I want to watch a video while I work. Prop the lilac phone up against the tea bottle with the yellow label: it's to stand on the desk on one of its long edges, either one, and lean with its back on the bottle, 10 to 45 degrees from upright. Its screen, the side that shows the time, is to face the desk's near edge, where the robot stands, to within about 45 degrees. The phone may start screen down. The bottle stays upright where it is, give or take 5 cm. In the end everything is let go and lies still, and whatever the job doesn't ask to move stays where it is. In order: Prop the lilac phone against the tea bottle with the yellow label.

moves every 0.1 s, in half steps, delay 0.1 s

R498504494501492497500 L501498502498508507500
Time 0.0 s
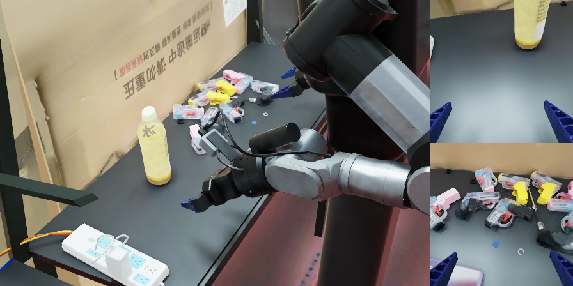C536 R539702587423556531536498593104e651642541 L488707487436559549561501579104e584642418

R498506488502482493500 L501496504498518511500
R497508486503474490500 L506500504495526515494
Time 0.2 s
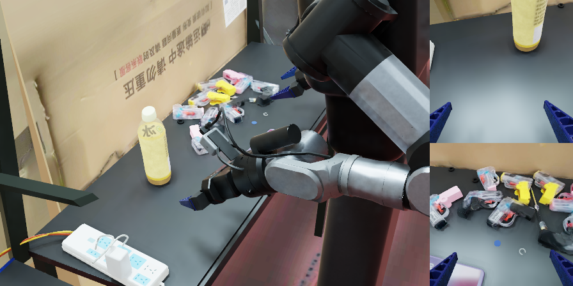C536 R539703585423557527532498595104e652641545 L488706488436557551565504576104e583641416

R494506485505470490500 L503498507494530519494
R492508486505470490495 L505500509494530519494
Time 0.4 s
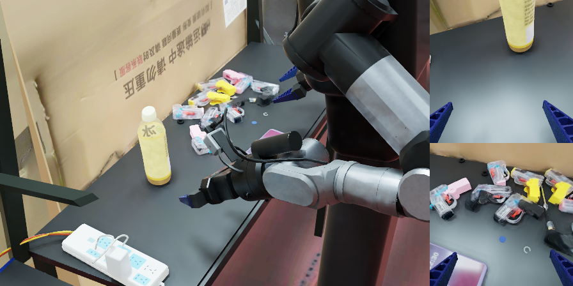C536 R539704584423560520522496597104e653641553 L488706488438554557572510569100e579639411

R492506484505470490495 L505500507494530519500
R494510483504470488495 L505498507494530519495
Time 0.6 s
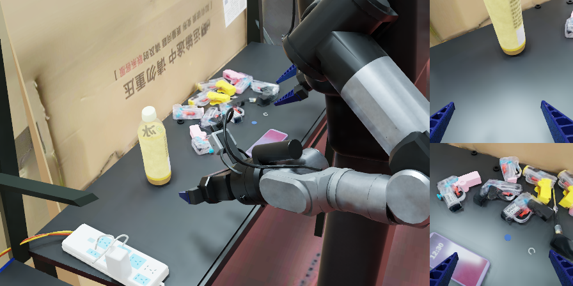C536 R538705582423563512511494599101e653640562 L489705489440550563578517560097e573637406

R495510481504468488500 L505498507494530519500
R495510482504468488500 L505498507494530519495
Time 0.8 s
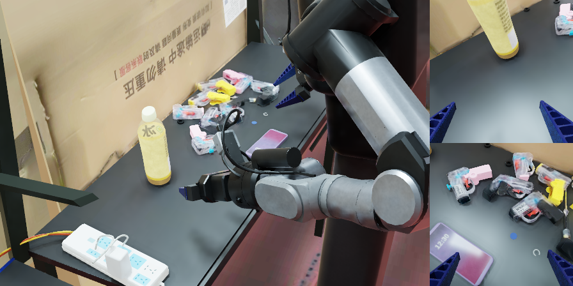C536 R538706580425566504499492600098e652638571 L489705490444547568583524551094e567635401

R495510482504470488500 L503498507494530519500
R494510483505468490495 L503498507494530519495
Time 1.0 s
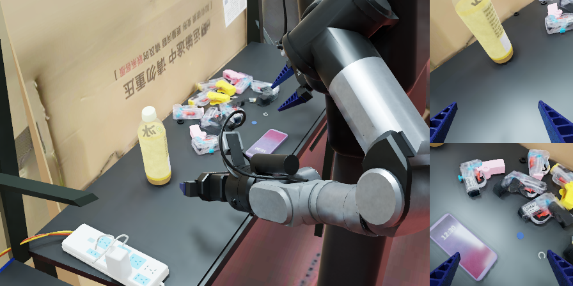C536 R537707578428570497487492599097e649637580 L490704491449545573586531541091e561633398

R494510483505468490495 L505498507493530520500
R496512484504470488500 L504498505493530520495
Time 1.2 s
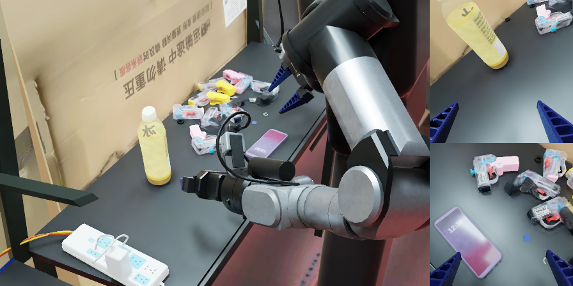C536 R537708576432573489475491596094e646635588 L490703492454543578587538531088e555631396

R495510481504470488500 L503498507494530519500
R494510483505468490500 L502498506494530519495
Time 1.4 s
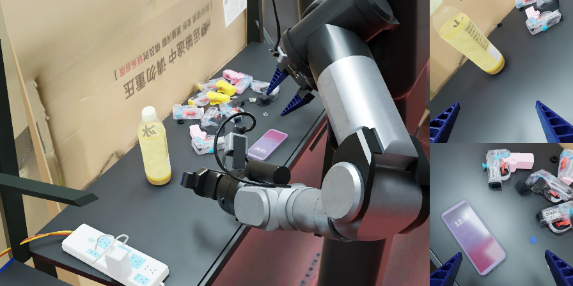C536 R536709574437576483464492593093e641634595 L490703493460541582587545520085e549630394

R494510483505468490500 L504498505494530519500
R497512486504470488494 L504498505494530519495
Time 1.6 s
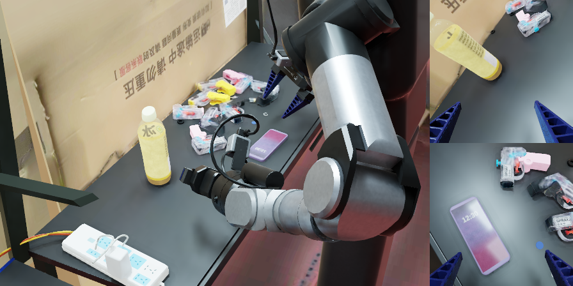C536 R536710572443578477453492588093e636633600 L491702493466540585585552509082e543628393

R496510484504470488494 L503498507495530521500
R494510485504470488495 L503498507495532521495
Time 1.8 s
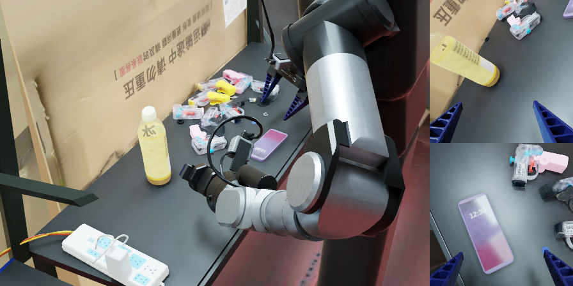C536 R536711570448581472446493584091e632633604 L491702494471539587582557502080e539627392

R494508485503472490500 L502498506494528519500
R495506493502482495500 L501500502496516512500
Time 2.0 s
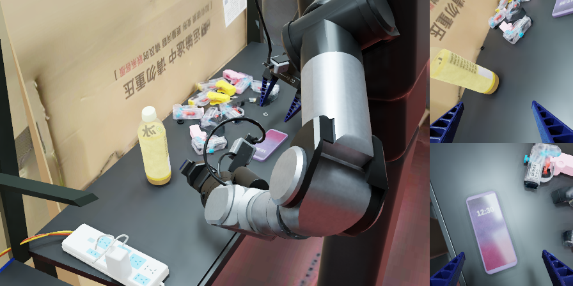C536 R535712568456584467434495575087e625633608 L492702495480539590576564489077e533625393

R498506494502486495500 L501500502497514508500
R498506490502484493500 L501500502495518510500
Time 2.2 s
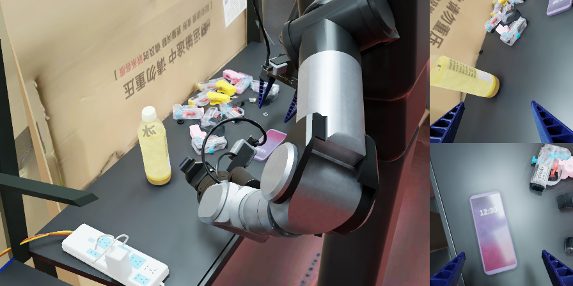C536 R535713567460585465430496571086e622633609 L492701495484539591572567484076e530625393

R496506489502482493500 L501498502496518512500
R495504493502488495500 L503500501499512509500
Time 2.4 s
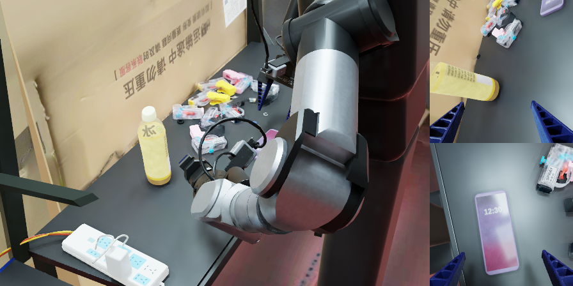C536 R535713566465586463425498566086e619634610 L492701496488540591568570478076e527624393

R496504495503488497500 L501500502498512507493
R498506490500484496500 L501500502497516510493
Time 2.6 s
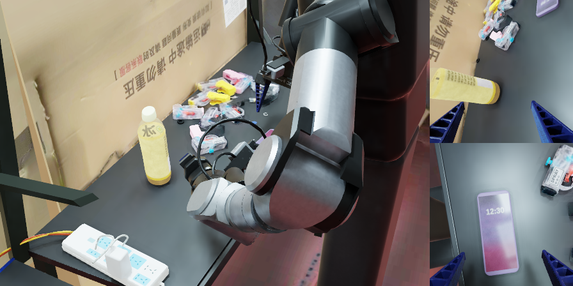C536 R535714565468587463422498563086e616635611 L492701496491540591565572475074e525623394

R499506492500488496500 L499498503497514510500
R497502497 L500500500498506505500
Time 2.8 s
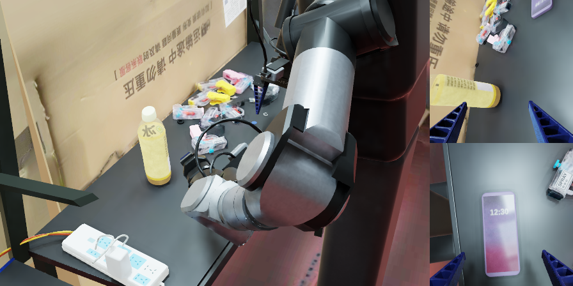C536 R535714564471588461419500558086e614636611 L492701496495540591561574471070e523622394

hold
hold
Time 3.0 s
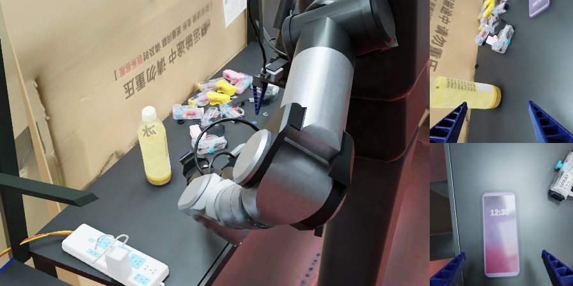C536 R535714564472588461418500557086e613636611 L492701497496541591559574470069e522622394

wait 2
R496520491
R493540481
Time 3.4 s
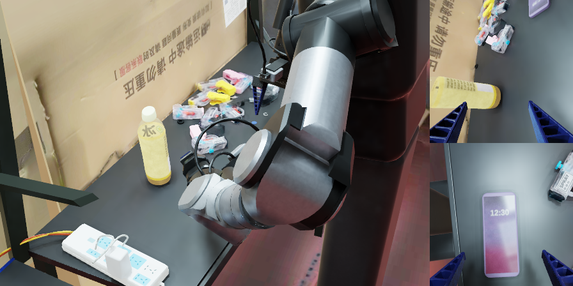C536 R534715564472588461418500557086e612637611 L492701496496541591559574469069e522622394

R491552476499498498500
R489558476
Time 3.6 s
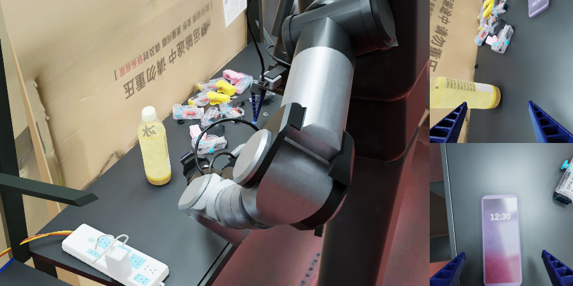C536 R533720562473588461418500557086e611641608 L492701496496541591559574469069e522622394

R492548486
R497536493
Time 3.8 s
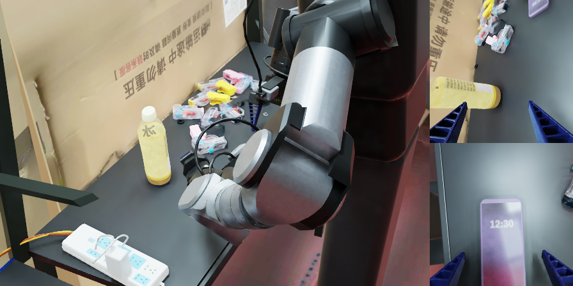C536 R532726559473588461418500557086e609644606 L492701496496541591559574469069e522622394

R499526498
R502522499
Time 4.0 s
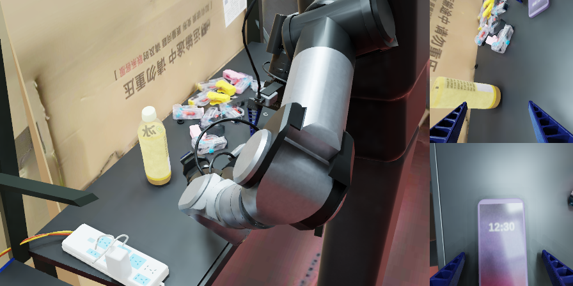C536 R532728559473588461418500557086e609646605 L492701496496541591559574469069e522622394

R503512501
R502504499
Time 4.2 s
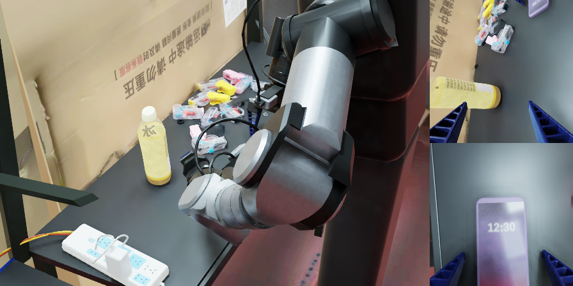C536 R532731559473588461418500557086e609647604 L492701496496541591559574469069e522622394

R502502499500498500460
R502502499500498500460
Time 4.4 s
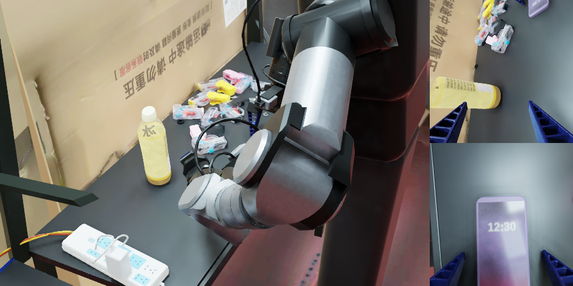C536 R532731559474588461417500556079e609647604 L492701496496541591559574469069e522622394

R500500500500500500460
R500500500501500502460
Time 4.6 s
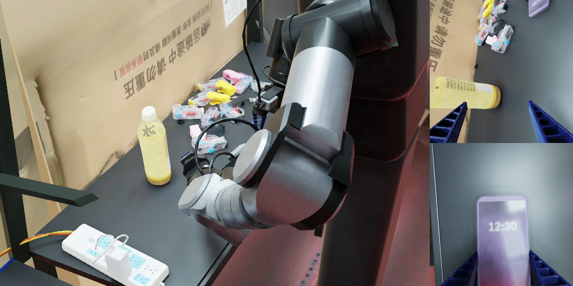C536 R532731559474588461417500556056e609647604 L492701496496541591559574469069e522622394

R500500500501500502460
R500500500500500500460
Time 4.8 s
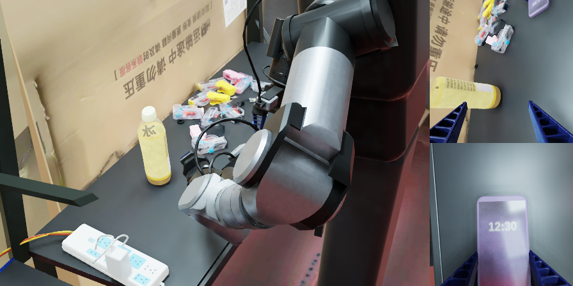C536 R532731559473588461417500556056e609647604 L492701496496541591559574469069e522622394

R500484500 L501500502500508504500
R500470500 L501498504498518511500
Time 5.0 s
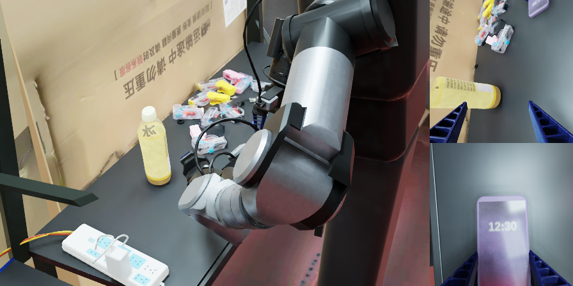C536 R533731559474588461417500556056e609647604 L492701497497541591558575469069e521622394

R487450494500496506490 L500498504496524517494
R482436487501492513490 L500496506494528519494
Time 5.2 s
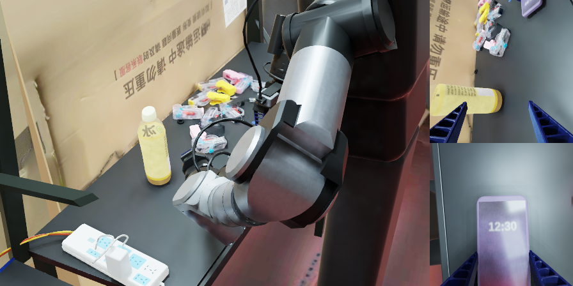C536 R533728559474588461417501556056e609646605 L493700497500541591554577465069e519621395

R471452475500484522490 L503496507494530519494
R466476466499478526490 L502496506494530519500
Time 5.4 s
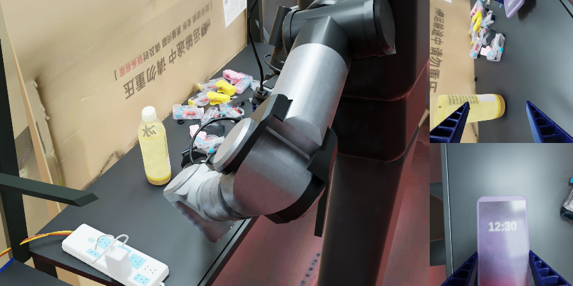C536 R530721557470586459415495552056e609644606 L493700498508544589541580457063e514619396

R468488461498476524490 L500498506495528521495
R470490460498476524490 L500498506495528521500
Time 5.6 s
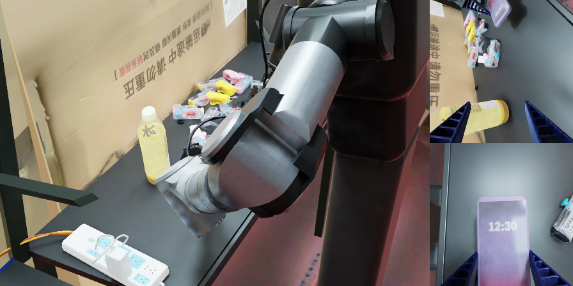C536 R527719554467584457412489547056e609644606 L494699498513546588533581452061e511618397

R467488463499476526490 L502496506494530519495
R467488463499478526490 L500496506494530519500
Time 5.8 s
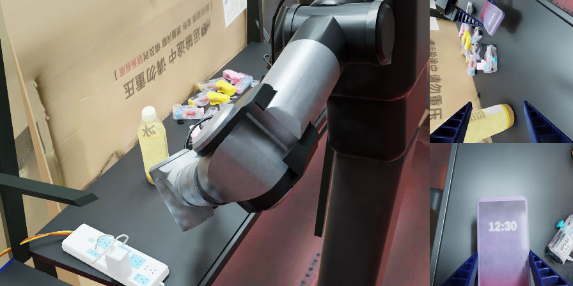C536 R523718549463580453409479536056e609646605 L494699499520550584518583447058e507616399

R467488463499478526490 L500496506496530519495
R467490463499476526490e467484521 L500496506496530519500
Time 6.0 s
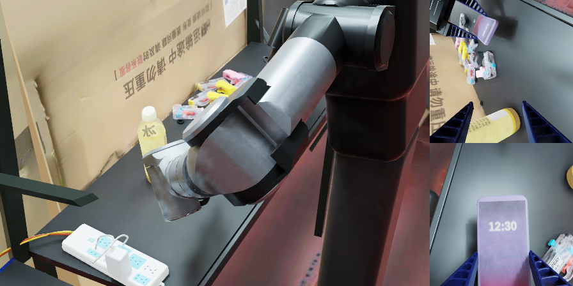C536 R520717545459576449409470528056e608646605 L494699500526553581505583444055e504615401

R466488462499478526490e459478526 L500496506495528521495
R468490467501476525490 L500494506495528521500
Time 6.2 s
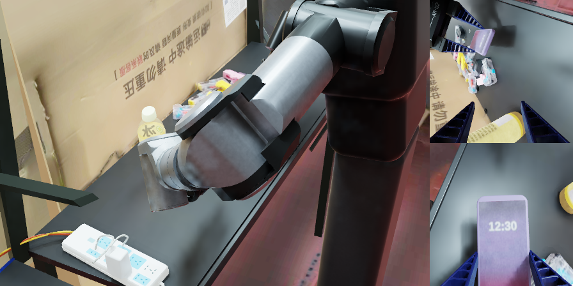C536 R516715541456571445410461521056e604645607 L495699500531557577493582443052e502614403

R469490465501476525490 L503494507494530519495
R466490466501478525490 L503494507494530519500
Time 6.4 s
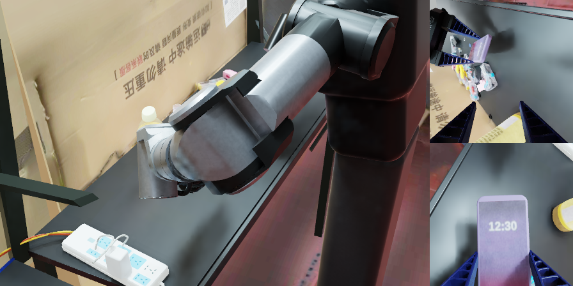C536 R513714537455567441413453513056e600643609 L495698500534561572480579442049e499613404

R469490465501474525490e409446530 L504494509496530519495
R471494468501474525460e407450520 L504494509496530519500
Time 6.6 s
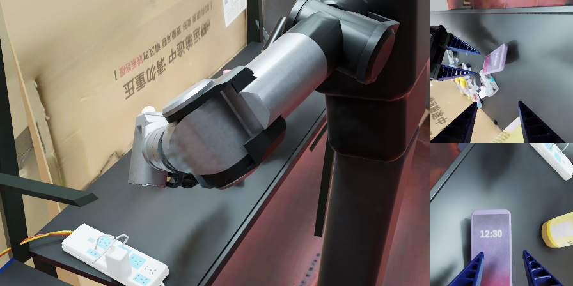C536 R509712532454562437417445507035e592639611 L495698501537565566468576444046e497612406

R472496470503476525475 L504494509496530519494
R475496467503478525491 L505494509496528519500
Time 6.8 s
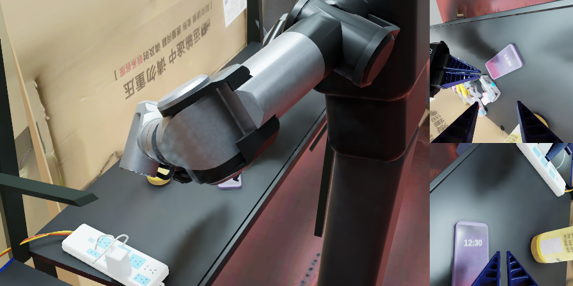C536 R506711529454557432422437499005e583634613 L495697502539569561456572447043e495612408

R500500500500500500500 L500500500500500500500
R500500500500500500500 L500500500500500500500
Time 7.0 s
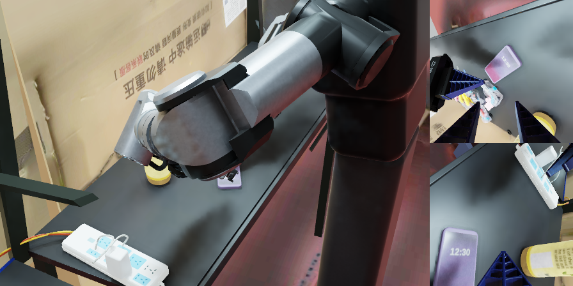C536 R503711526454554430427431495000e578633612 L495697502540572557448569449040e493612409

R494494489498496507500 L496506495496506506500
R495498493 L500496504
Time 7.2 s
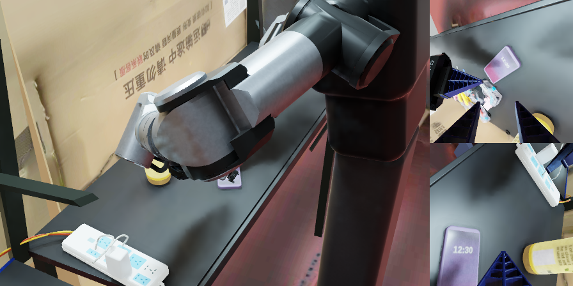C536 R504711526454554430427432496000e578633613 L495697502540572557448569449040e494612409

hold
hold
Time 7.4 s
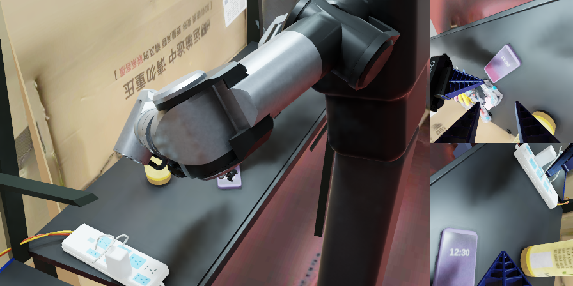C536 R503711526454554430427432495000e578633612 L495697502540572557448568449040e493612410

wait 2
R501502504507502491514 L496504501502506499500
R504502509513504482512 L490506502503512501500
R501496508516506479519 L480506503503514503500
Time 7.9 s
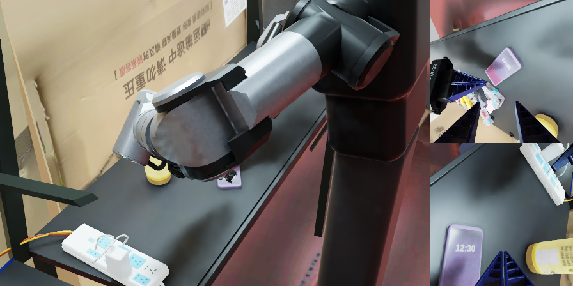C536 R504712527456560433423436493007e578633612 L495698502542572555446569452040e493613410

R502500512520508473512 L479508506506516504500
R501496508518510474518e447470496 L477508507506518504500
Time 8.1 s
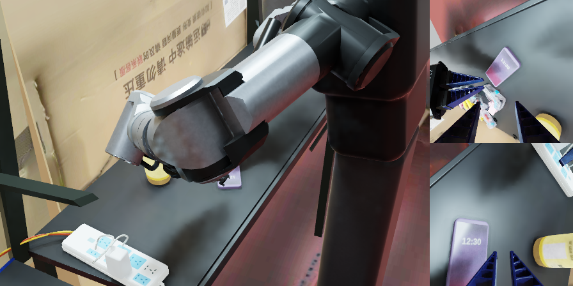C536 R505713529461568438417445492019e577633612 L494698502545571554442569457040e492615412

R498494511520508475513e434460495 L476508505504520505500
R503500514522504473518 L472510506504520505500
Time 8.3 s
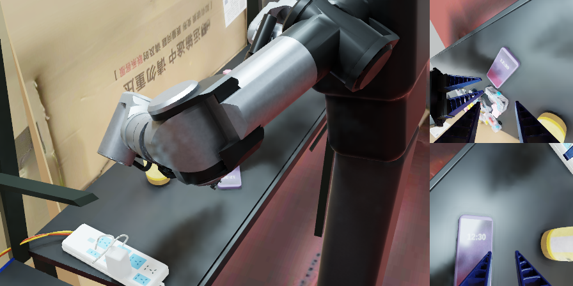C536 R505713530466576445411454492031e572630611 L492699503548571552438569463040e490618415

R502500512519508471513 L474510505506520504500
R499502515522508473518 L474510505505520502500
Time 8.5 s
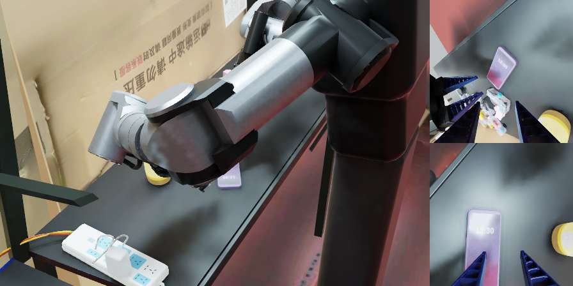C536 R506713531474584452407465491042e565627610 L490700503551571549434569469040e489621418

R499500513520506475513 L476510505503518503500
R495498510512504487507 L482506505501510504500
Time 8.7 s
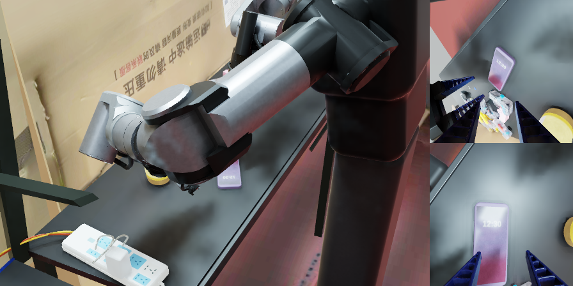C536 R507714533482589459403476491054e559626607 L488701504554570546431568476040e487624422

R495498510510506488513 L487506501501508502495
R502500510513506482512 L489506500503510501495
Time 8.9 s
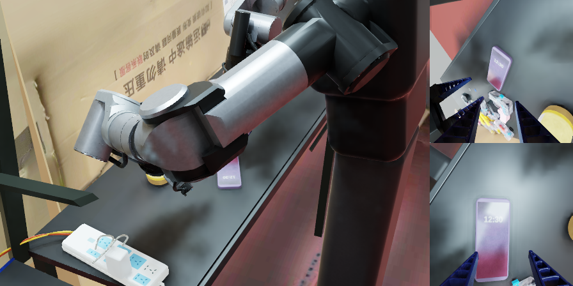C536 R507714534486592463402482492060e556624605 L486702504555571544430568479039e486625424

R497498508513504484507 L486506503503510501500
R496500506509504490500 L490504502501506502500
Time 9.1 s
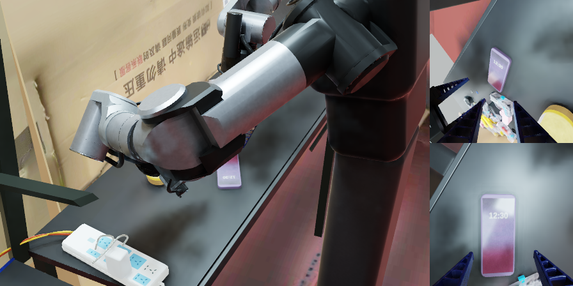C536 R507714534490594467401487493068e553623603 L486702504556571543429568482036e486626426

R496500506507504491512 L490504502501506502500
R501500508510506486512 L490506502503510501500
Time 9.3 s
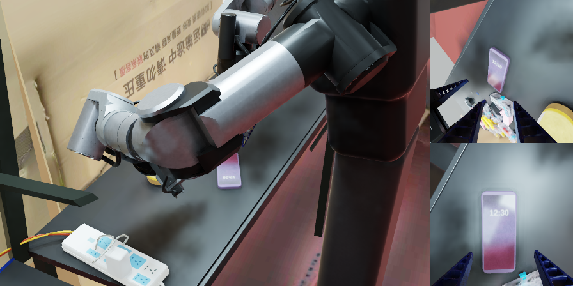C536 R507714535495596471400493494072e550623600 L485703504557571541428567485036e485627428

R497500508510504488507 L491506504503508501500
R495498504505502496500 L494504500e491490510
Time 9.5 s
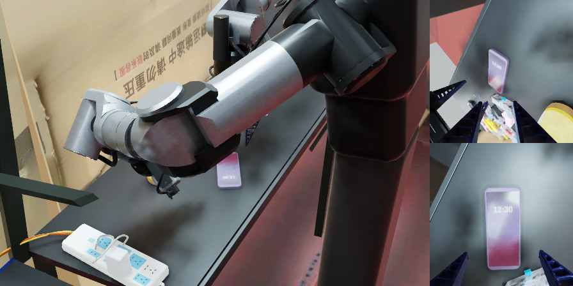C536 R507714536500597474400499496080e547622598 L484703504558571540427567488036e484627430

R497498503 Le493486503
L495502498
